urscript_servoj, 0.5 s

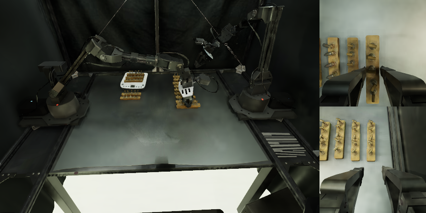R joints -77 12 22 48 54 -103, 363 -251 89, 2 64 -77, 100 -3 0, 27. L joints -2 46 -35 0 63 3, -6 -140 55, -1 -30 -95, -100 3 0, 22. Camera -696 24 588, 79 -3 -62, -4 -100 -1
servoj([-1.3432, 0.2148, 0.3923, 0.8381, 0.9502, -1.8003]) # right
rq_move(128) # right
servoj([-0.0322, 0.7974, -0.6144, 0.0020, 1.0993, 0.0474]) # left
rq_move(151) # left

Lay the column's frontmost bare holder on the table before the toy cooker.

rq_move(129) # right
servoj([-0.0213, 0.6969, -0.4378, -0.0016, 1.0207, 0.0532]) # left
rq_move(255) # left
